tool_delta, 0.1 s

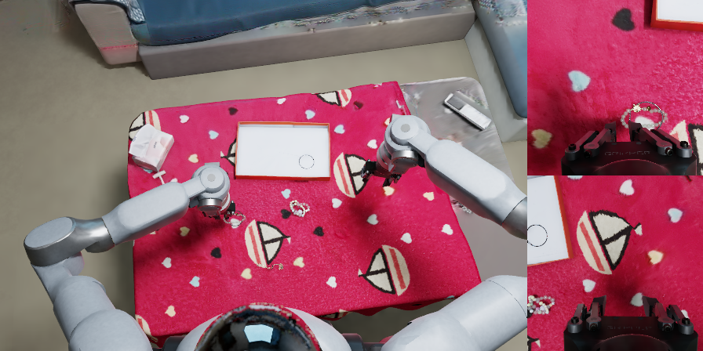R 286 1128 386, 0 100 0, 98 0 -19, 49. L -146 1263 324, 0 100 0, 100 0 6, 17. Camera 1292, -2 94 34, 100 2 0

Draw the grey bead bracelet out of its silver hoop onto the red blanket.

R500500500500500500501 L499500514500500500499
